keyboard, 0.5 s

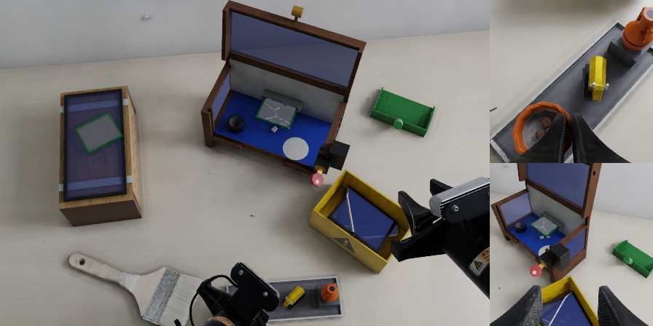R 234 676 289, -32 48 82, 93 1 36, 42. L 27 894 190, 43 77 47, 74 -1 -67, 6. Camera 950, 0 89 45, 100 0 0

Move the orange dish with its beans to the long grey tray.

L> s1 x6
